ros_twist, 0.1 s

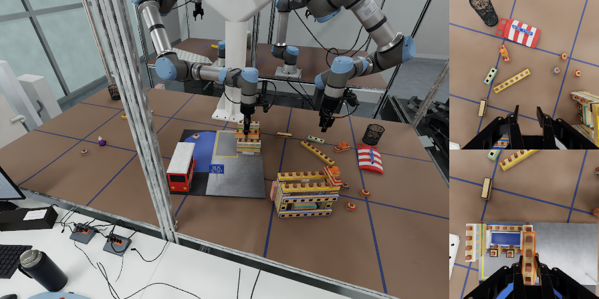R 442 181 159, 0 0 -100, 98 22 0, 31. L 409 546 228, 0 0 -100, 97 23 0, 46. Camera 1442 365 842, -75 -23 -62, -29 96 0

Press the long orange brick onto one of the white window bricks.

right_twist: {linear: {x: -0.003, y: -0.001, z: -0.010}, angular: {x: 0.00, y: 0.00, z: 0.00}}
right_gripper: {position: 0.000}
left_twist: {linear: {x: 0.000, y: 0.000, z: 0.000}, angular: {x: 0.00, y: 0.00, z: 0.00}}
left_gripper: {position: 0.045}
